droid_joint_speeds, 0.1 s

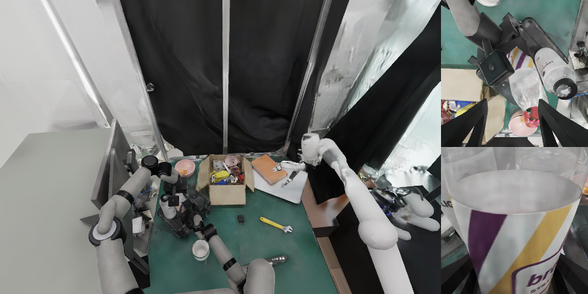R joints 7 3 -33 -107 -3 32 -10, 514 123 209, 69 63 -36, 65 -76 -6, 59. L joints -86 28 -69 -61 -10 -68 -78, 481 109 413, 0 1 -100, 2 100 1, 49. Camera -60 -65 1280, 69 -4 -72, -8 -100 -2

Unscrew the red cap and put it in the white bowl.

[0.13, 0.14, -0.01, -0.03, -0.07, -0.40, 0.00, 0.49, 0.00, 0.00, 0.00, 0.00, 0.00, 0.00, 0.00, 0.46]
